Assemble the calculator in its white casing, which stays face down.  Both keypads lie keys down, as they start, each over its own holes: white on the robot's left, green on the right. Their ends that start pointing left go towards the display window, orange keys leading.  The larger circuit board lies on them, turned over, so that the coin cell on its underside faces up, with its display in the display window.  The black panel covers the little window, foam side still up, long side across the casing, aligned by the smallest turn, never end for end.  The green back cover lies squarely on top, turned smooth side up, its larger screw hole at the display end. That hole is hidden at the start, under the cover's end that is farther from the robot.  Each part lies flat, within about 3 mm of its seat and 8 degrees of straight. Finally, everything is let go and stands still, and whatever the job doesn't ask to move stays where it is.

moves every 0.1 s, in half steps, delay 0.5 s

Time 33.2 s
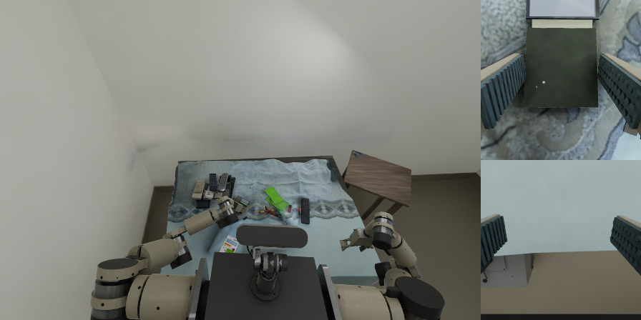C549 R635770347501600500600499497076e668735317 L506795416525588540584500446056e436736345

hold
hold
L500498500
L500494500
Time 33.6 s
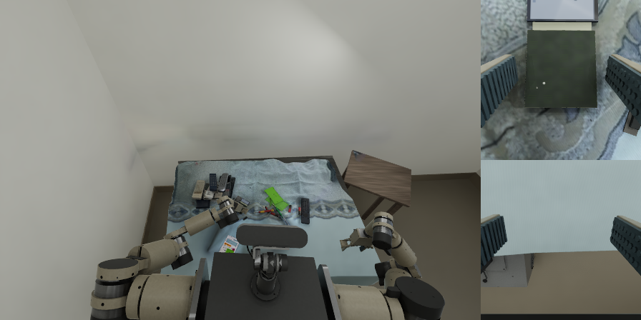C549 R635770347501600500600499497076e668735317 L506796416526588540584500446066e437736344

L500486500
L500482500
L500478500
L500474500
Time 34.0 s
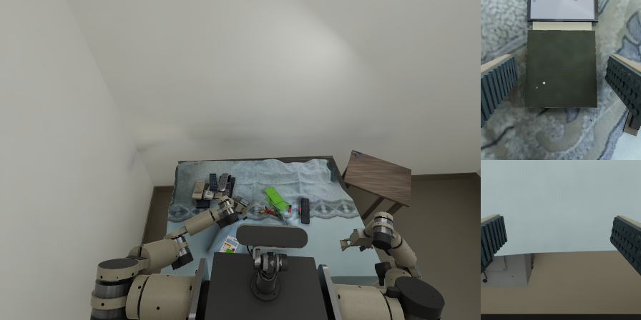C549 R635770347501600500600499497076e668735317 L506795416526588539584500446066e437736344

L502478501
L502482501
L500490500
hold
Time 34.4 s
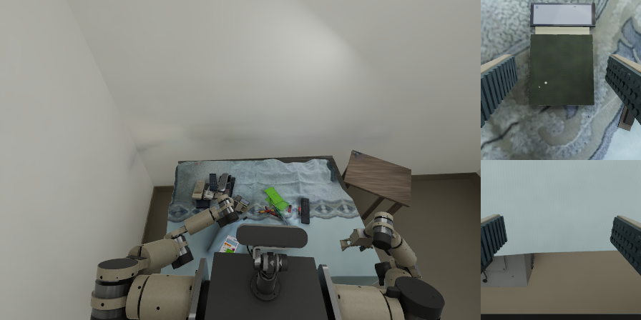C549 R635770347501600500600499497076e668735317 L506792416525588539584500446066e437736345

hold
hold
L505502492498508503500e503494502
L522510469492524509500e511482509
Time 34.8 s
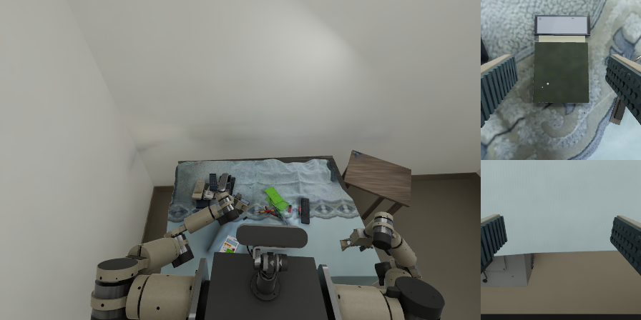C549 R635770347501600500600499497076e668735317 L506788416526588539584500446066e438734346

L537516445487538513500e519470515
L538514437487544513500e521464516
L529510443488540511500e520466513
L515504465493526507500e515476507
L505498489498508503500e505490503
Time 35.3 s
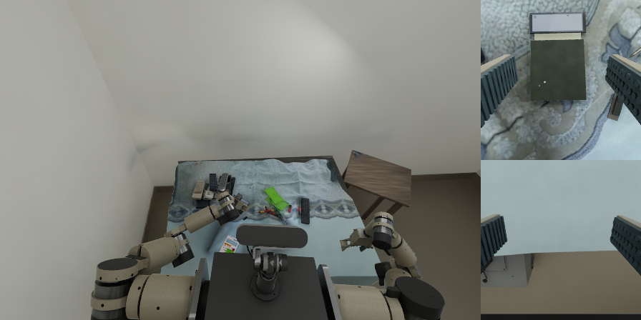C549 R635770347501600500600499497076e668735317 L507789414526590536581500441066e438733346

hold
hold
hold
hold
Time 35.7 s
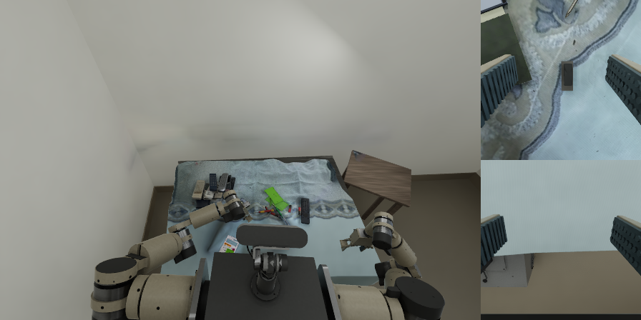C549 R635770347501600500600499497076e668735317 L514792401526595519559500420066e442727349

L498506499500496500460
L499512497500492500460
L499512497500496500463
L500510500500500500482
L500508500500500500495e506512490
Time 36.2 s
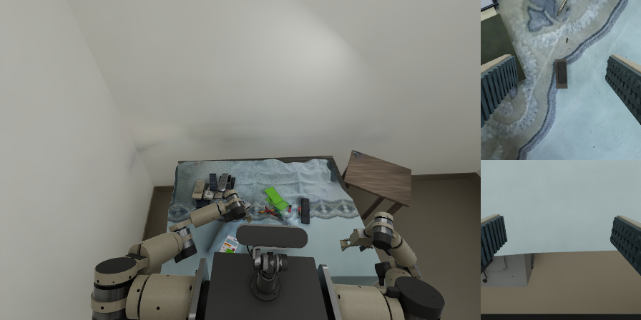C549 R635770347501600500600499497076e668735317 L515792400525595518558500419066e443726349

L500506500e508512488
L501504498
L500502500
L500502500500500500481
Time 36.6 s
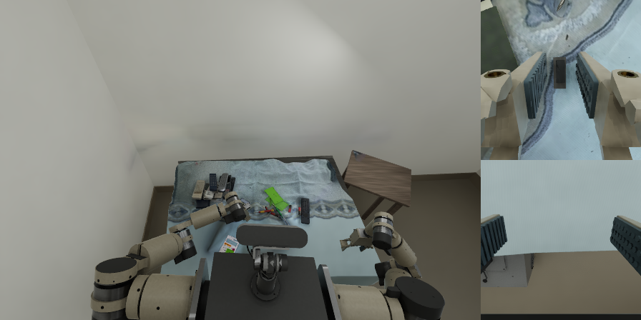C549 R635770347501600500600499497076e668735317 L515794400525595519561500421021e443727348

L500500500500500500481
L500500500500500500492
L500500500500500500495
L500500500500500500495
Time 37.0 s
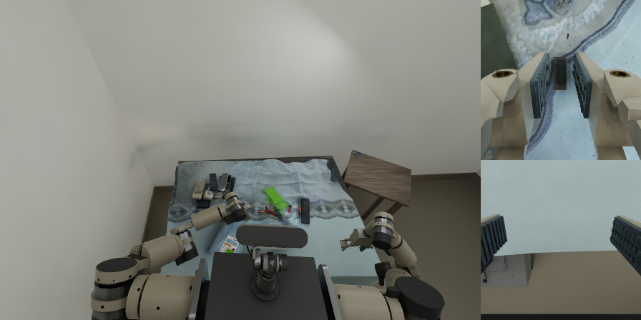C549 R635770347501600500600499497076e668735317 L514795400525595519561500421019e444728347

L500500500500500500495
L500496500500500500508
L500492500
L500484500
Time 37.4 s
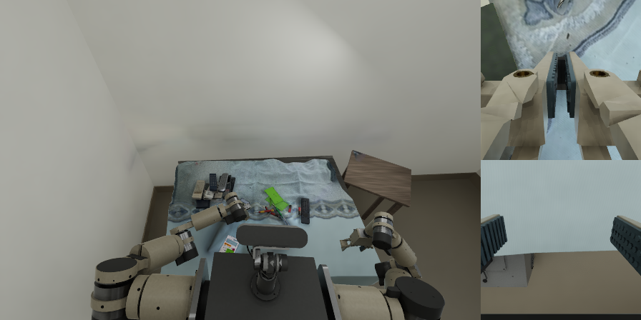C549 R635770347501600500600499497076e668735317 L515795400525595519561500421006e444728347

L500476500
L498470489500510500500
L495468478499520502500
L492472476498524503500
L492476476499524502500
L496488488500512500500
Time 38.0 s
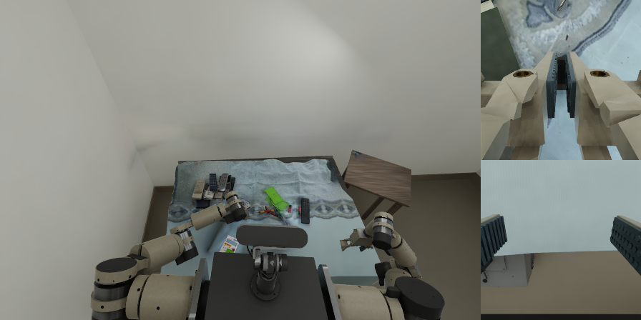C549 R635770347501600500600499497076e668735317 L514792400525595519561500420006e444728348

hold
hold
hold
L499502497500504500500e500500500
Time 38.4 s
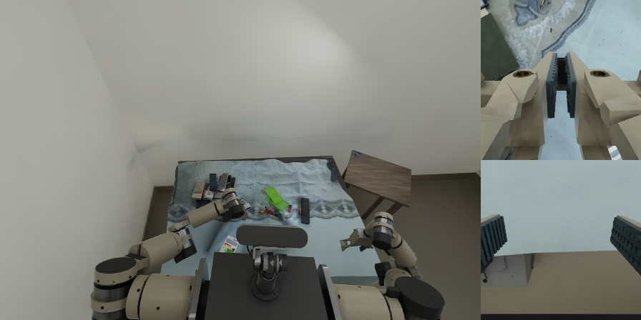C549 R635770347501600500600499497076e668735317 L513787396526596514550500413006e442726349

L497504486499512502500e497504498
L491506473499524502500e492510497
L488508464499534502500e484518495
L484510454497542501500e483520494
L481510448497548501500e479522492
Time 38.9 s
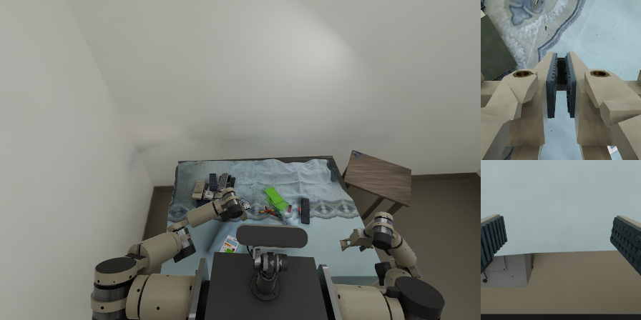C549 R635770347501600500600499497076e668735317 L513785394526596513544500410006e441727350

L478510446500550500500e479524492
L478508446499550497500e476524489
L477506447499548497500e478522490
L478504453500544496500e480520490
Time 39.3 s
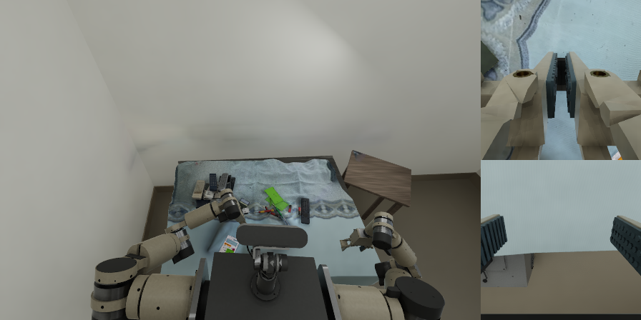C549 R635770347501600500600499497076e668735317 L511787387527596506523499403006e438729349

L480504461500538496500e484518492
L485504471499528497500e488512492
L492502483499516497500e493506496
L497500493e497504498
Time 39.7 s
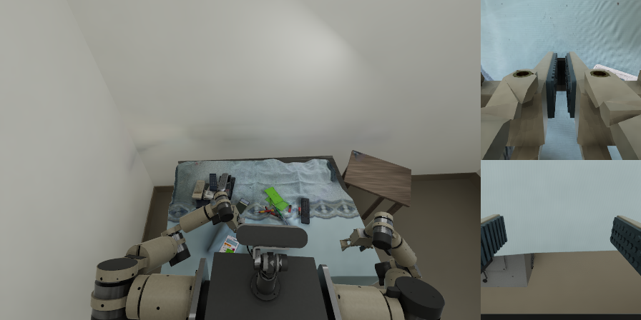C549 R635770347501600500600499497076e668735317 L506788375528596494483499401006e434734347

hold
hold
hold
hold
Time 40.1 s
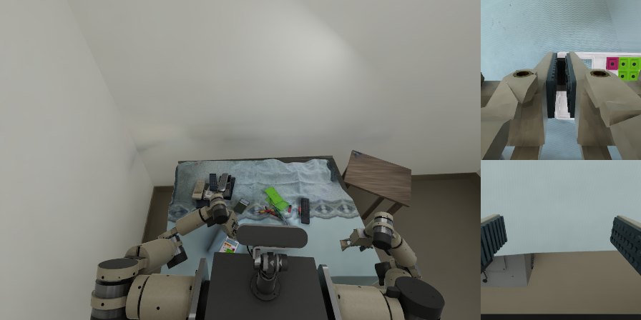C549 R635770347501600500600499497076e668735317 L502789368528595487460500409006e431737345

L500510500
L500520500
L500516500
L500510500
L500508500e512510489
L498506499e513510487
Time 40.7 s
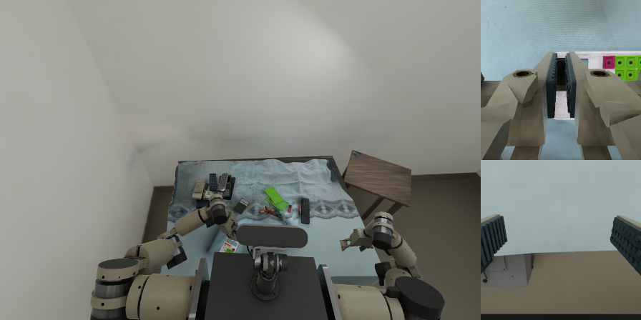C549 R635770347501600500600499497076e668735317 L502789367529595487457500410006e430738345

L502504497
hold
L500502500502500501514
L500500500502500501506
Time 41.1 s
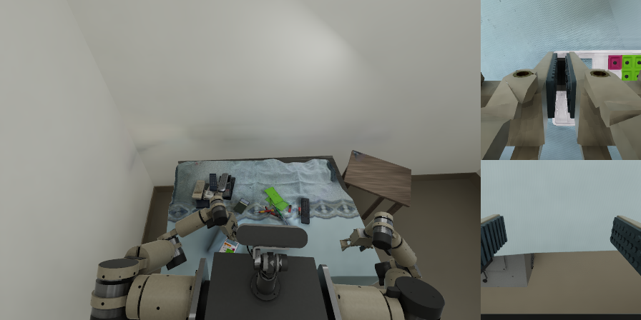C549 R635770347501600500600499497076e668735317 L502792367529595487457500410006e430739344

hold
hold
hold
hold
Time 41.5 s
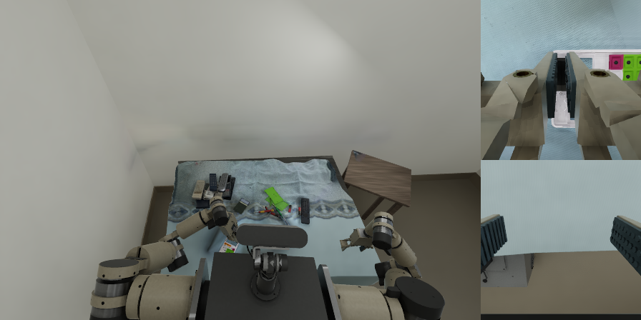C549 R635770347501600500600499497076e668735317 L502793367528595487457500410008e431741342

hold
L500496500
L500492500
L500484500
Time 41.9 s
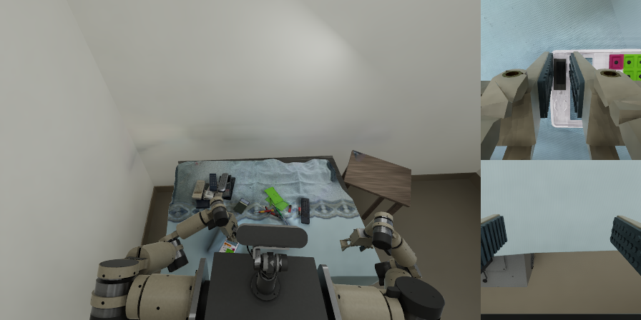C549 R635770347501600500600499497076e668735317 L502793367528595487457501410013e431741342

L500478500
L503472514500490500540
L505466525501478503540
L507470526501476503540
L507476526502476501522
L502488515502488501509
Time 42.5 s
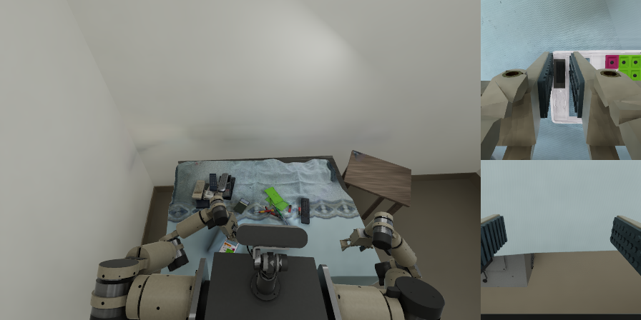C549 R635770347501600500600499497076e668735317 L502791367528595487457500410013e432740343

hold
hold
hold
L501502503500496500500e498502499
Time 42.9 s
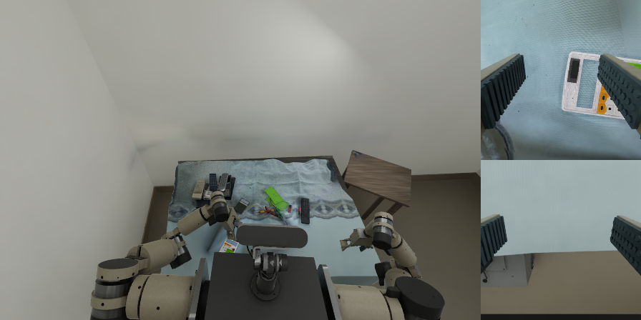C549 R635770347501600500600499497076e668735317 L503784372528596492472500404060e434737345

L502504511500488500500e500502500
L505508522500478500500e500500500
L507512533500470500500e500500500
L506514542502462501500e500500500
L505516548503456499500e500500500
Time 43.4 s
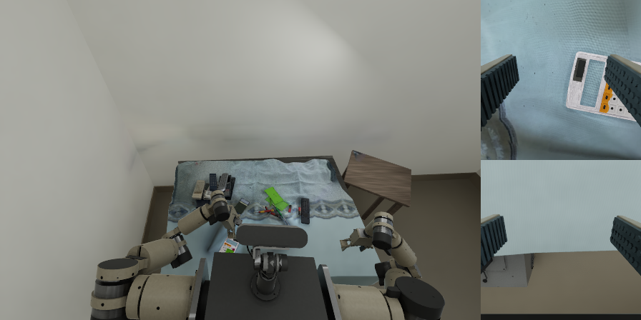C549 R635770347501600500600499497076e668735317 L503783373528596494476501403065e435736345

L506516554504452498500e498500499
L504516557504448498500e500500500
L502516560503448495500e500498500
L501514562504450493500e499500502
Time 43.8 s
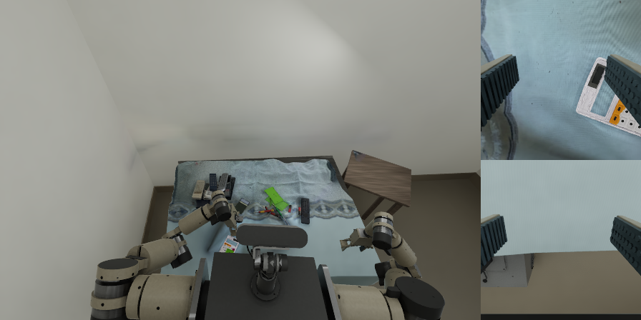C549 R635770347501600500600499497076e668735317 L504785379529596500496501400065e435736345

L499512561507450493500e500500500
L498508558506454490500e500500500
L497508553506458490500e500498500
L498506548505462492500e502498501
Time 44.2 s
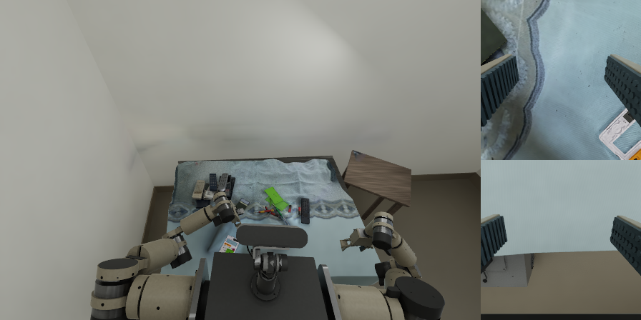C549 R635770347501600500600499497076e668735317 L506789392529595514535503406065e435736345

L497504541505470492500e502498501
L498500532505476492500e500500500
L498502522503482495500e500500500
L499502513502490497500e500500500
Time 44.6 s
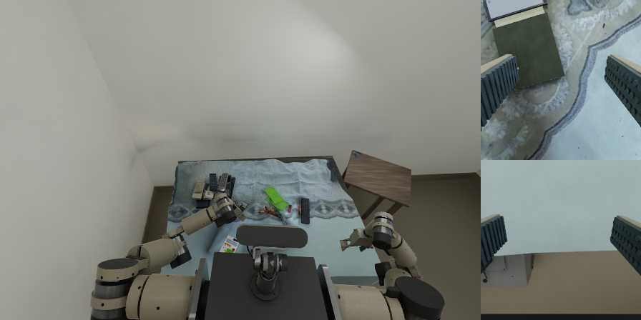C549 R635770347501600500600499497076e668735317 L506791405527592529568503427065e435736345

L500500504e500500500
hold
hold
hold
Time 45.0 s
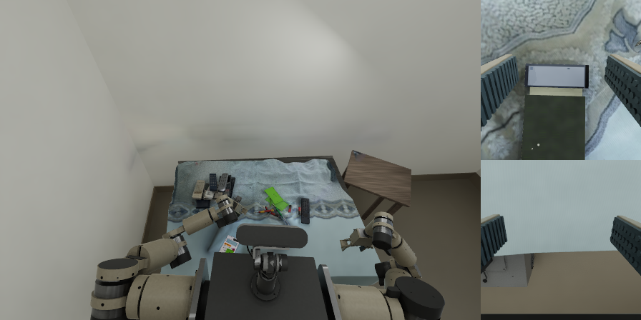C549 R635770347501600500600499497076e668735317 L505792413526589538582501443065e435736345

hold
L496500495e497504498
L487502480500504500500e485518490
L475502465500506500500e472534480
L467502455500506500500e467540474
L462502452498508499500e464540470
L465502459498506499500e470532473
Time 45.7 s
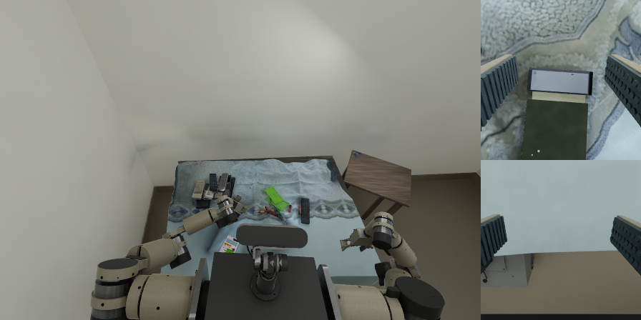C549 R635770347501600500600499497076e668735317 L505792415525588540584500446065e435737345

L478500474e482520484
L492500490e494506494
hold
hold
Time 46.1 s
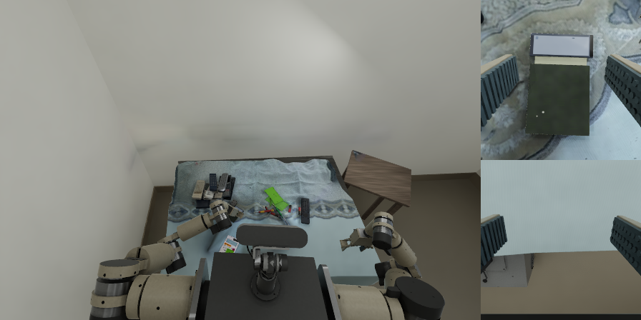C549 R635770347501600500600499497076e668735317 L499792407527588539582500442065e429743341

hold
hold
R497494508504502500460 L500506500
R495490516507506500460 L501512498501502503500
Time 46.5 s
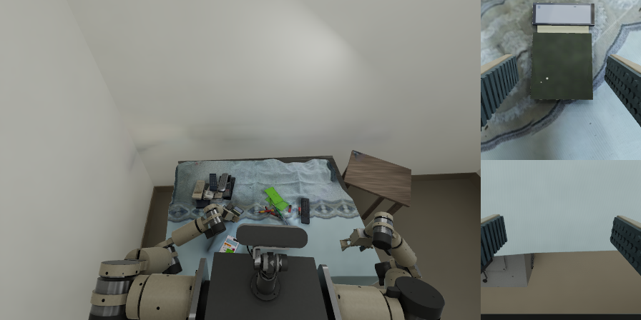C549 R635770347501600500600499497076e668735317 L495792402528588538581500441065e425747337

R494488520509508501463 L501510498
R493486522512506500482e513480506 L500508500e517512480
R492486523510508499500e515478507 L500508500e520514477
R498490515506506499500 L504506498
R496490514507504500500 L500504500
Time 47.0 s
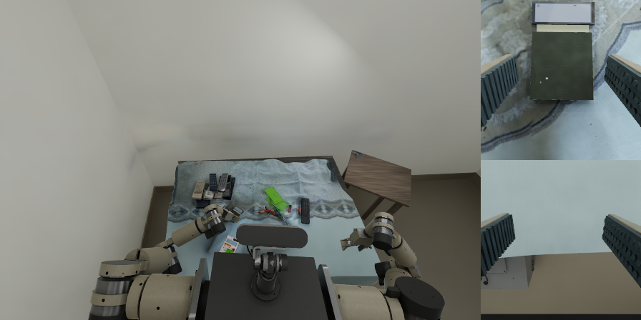C549 R634770348501600502600499497067e668734317 L495792402528588538581500441065e425747337

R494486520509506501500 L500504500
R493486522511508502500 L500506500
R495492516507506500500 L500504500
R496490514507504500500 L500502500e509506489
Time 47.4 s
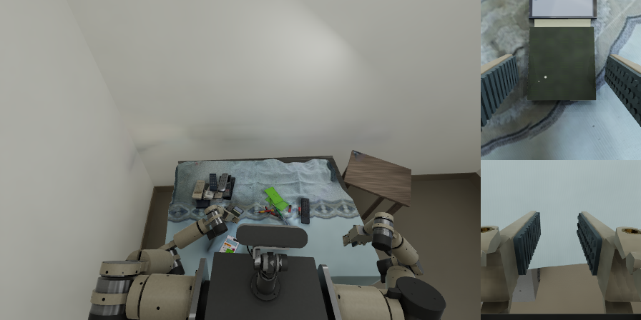C549 R633766353501600510600500490030e669731319 L495794402527588538580501440065e428749334

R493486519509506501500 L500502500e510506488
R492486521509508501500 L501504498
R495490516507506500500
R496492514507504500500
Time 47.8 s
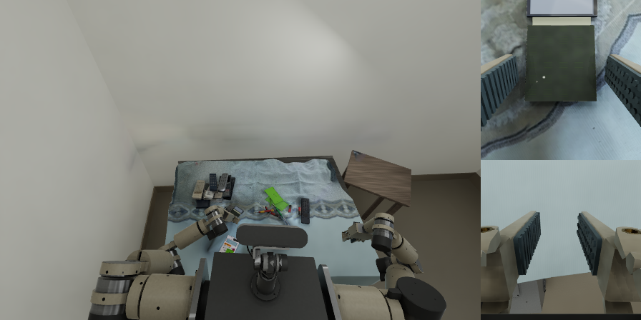C549 R632764357501599516599501485030e668730321 L495795402527588538580501440065e428750334

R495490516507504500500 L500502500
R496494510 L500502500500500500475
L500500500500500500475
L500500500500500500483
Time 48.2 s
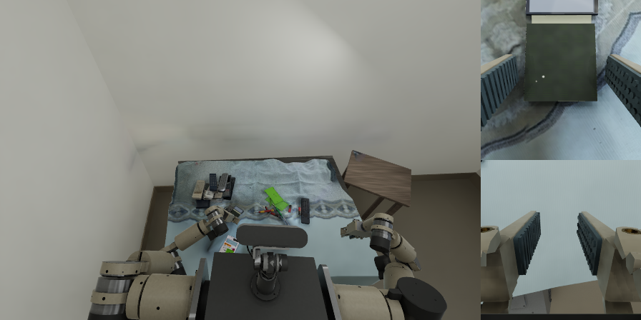C549 R630761361502597522598503481030e667730323 L495796402527588538580501440065e429750333

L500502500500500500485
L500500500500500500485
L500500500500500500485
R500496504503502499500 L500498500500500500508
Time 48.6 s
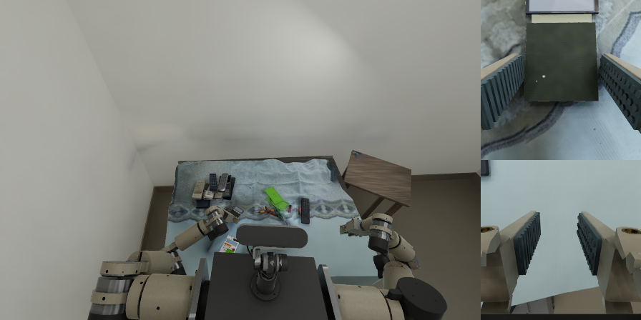C549 R629760363502597526598503479030e666729324 L495796402527588538580501440057e429750333

R497494508504504500500 L500494500
R494488517509506501500 L500484500
R493484526513510501500 L500478500
R488478533516512501500e476504515 L511474502498490492500
R487474539519512500500e468504520 L521468501495482485500
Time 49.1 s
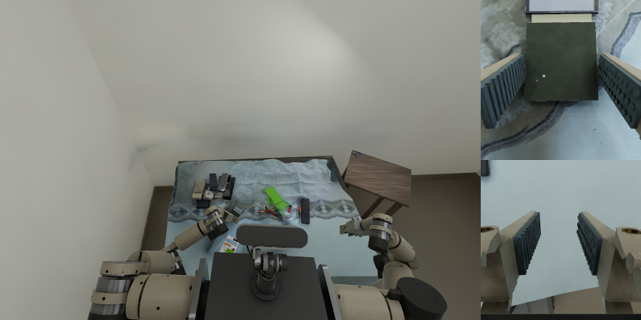C549 R629760363503596526598503478030e666729324 L495796402527588538580501440056e429750333

R484474540519514500500 L522466500493482486500
R486474541519514500500 L521466501493482486500
R487474539518512502500 L521470501494482484500
R488478533516512501500 L521472501494482484500e501492510
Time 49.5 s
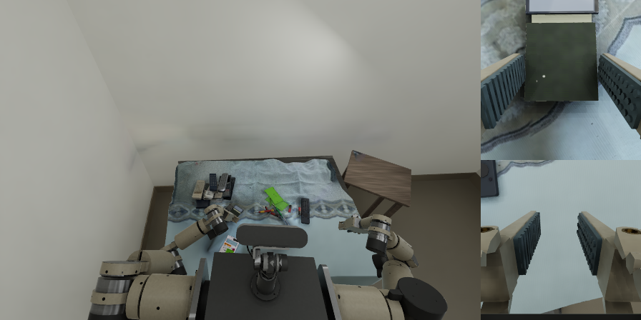C549 R628757367503595532596506474030e665729325 L495793402527588538580501440056e430750333

R493488519509506501500 L514484500496488491500e489492514
R497496505 L504494500
R501498503e477516502 L504496500499498497500
R500498504503502499500e476516501 L504496500498496496500
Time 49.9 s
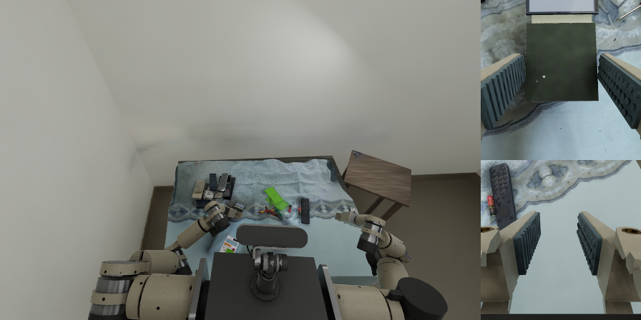C549 R625751376508589546593510465030e660729329 L500786402532587538587489453056e435748333

R496498502 L504498500498496496500
R499498502 L504498500499496497500e486496510
R498498503 L504498500499496497500e485496512
R498498503502502501500e483510501 L502496501499498497500
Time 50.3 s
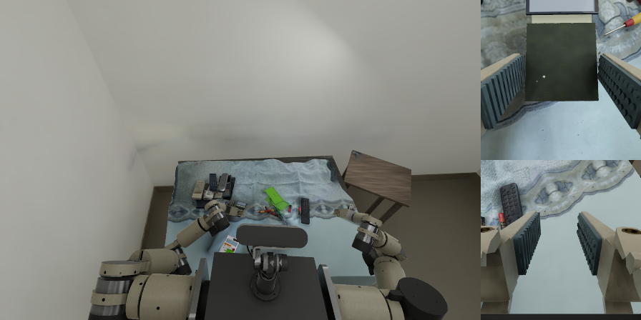C549 R624748381510585552591514461030e656729331 L502783402534586538590481461056e435747335

R498498503e481512500 L503496499499496497500
L504498500499496497500
R499498502503500499500 L504498500
hold
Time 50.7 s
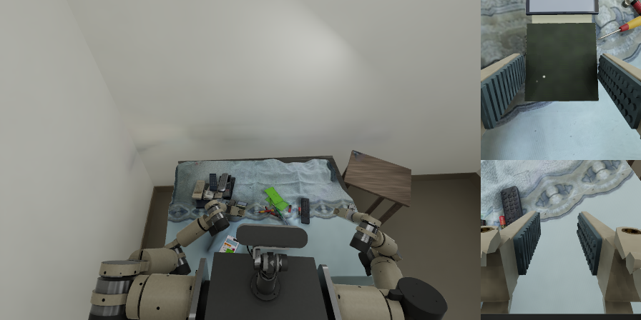C549 R624747382510584553591514460030e653731331 L504782402536585538591478464056e434747335

hold
hold
hold
L503496499499496497500e500500500
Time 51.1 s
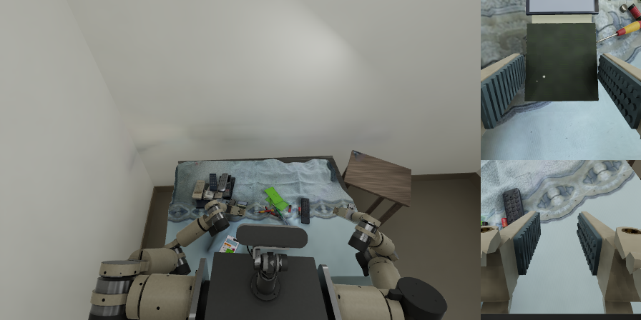C549 R623747382510584554590515459030e651732331 L504781402537585539591476466056e434747335

L507490500497492493500e501498503
L513482501493486488500e501494506
L521472501492480483500e504492509
L526464500491478480500e504490509
L530460498488474478500e504488512
L533456497486470474500e503486514
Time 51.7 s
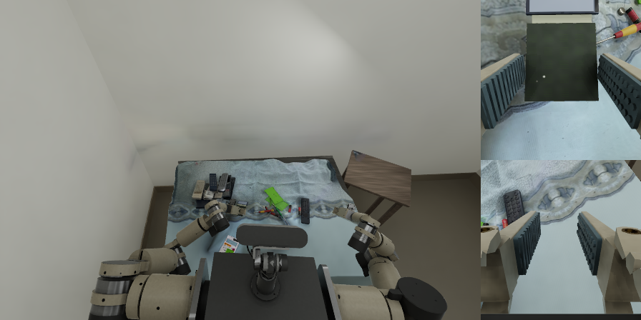C549 R623747382511583554590515460030e651732331 L505781402537584539591475468056e434747335

L533454497484470473500e503486514
L532454494484472473500e504486512
L531454492484472473500e504486512
L530456491483474475500e504486512
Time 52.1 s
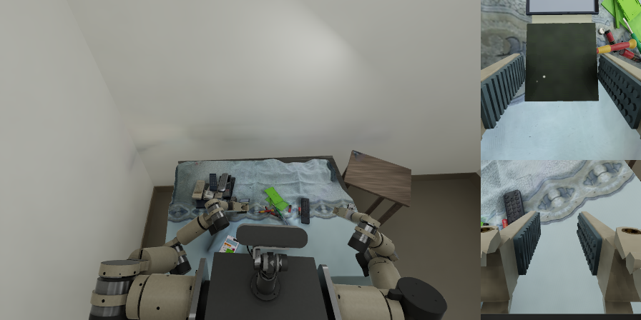C549 R623747382511583554590515460030e651732331 L510774402542582539590459487056e435745338

L527460491483478478500e504484512
L523464491484480480500e502486511
L520470491486484484500e504488509
L513478494490488489500e503492507
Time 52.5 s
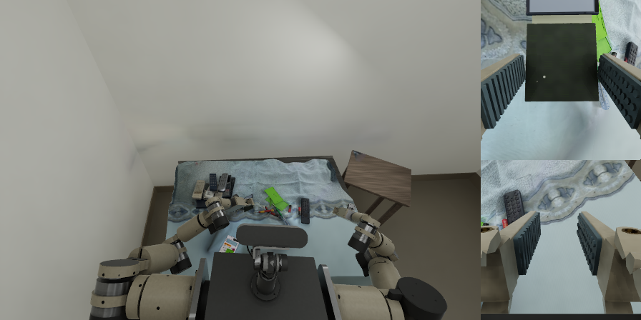C549 R623747382511583554590515460030e651732331 L517764401550577540580441514056e435742340

L507488497494492494500e501496503
L504496498e500500500
hold
hold
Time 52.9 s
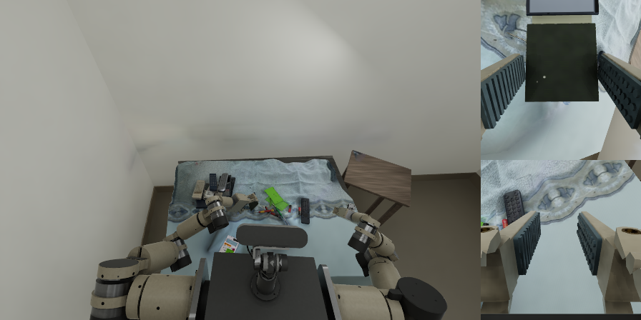C549 R623747382511583554590515460030e651732331 L522756399555573539566433534056e436739343

hold
hold
R493504503500502500500e494502501
R473512513501504503500e482506503
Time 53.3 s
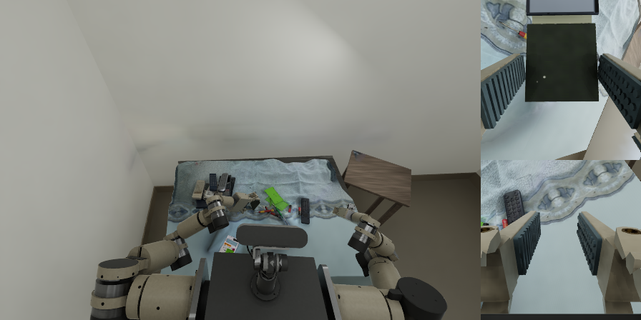C549 R623747382511583554590515460030e650732331 L524753398557572539560431541056e437738343

R444522524504506505500e465514503
R417532530510510506500e447520502
R393536534513510509500e433524500
R372534532518506509500e422526495
R354528528523502508500e414526490
R339518518529498511500e408524484
R327504503532494513500e410522478
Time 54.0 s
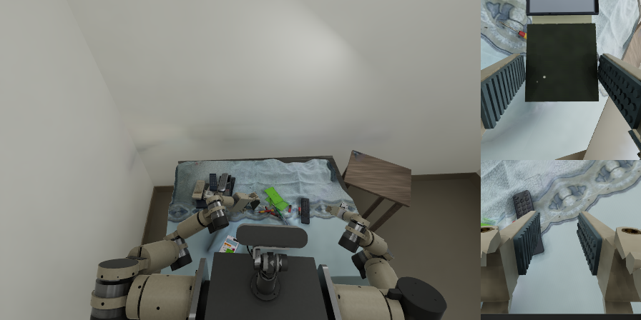C549 R614750387511582556588519456030e644734332 L525753398557572539560431541056e437738343

R323490487534488514500e410516473
R327476473535484515500e420512470
R341468463532482516500e428508471
R366464457526482514500e442504472
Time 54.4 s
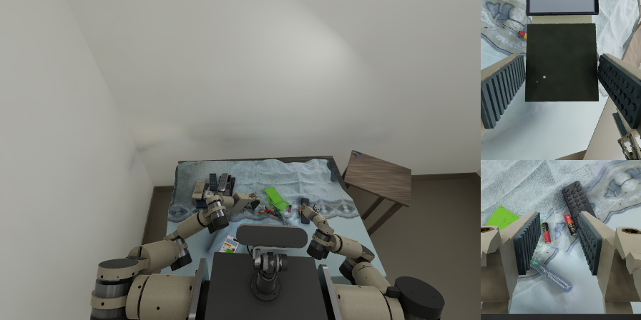C549 R589756394509574567584531455030e629739331 L525753398557572539560431541056e437738343

R402470461519486512500e456502479
R442482475510490506500e475500487
R479494492e492500495
hold
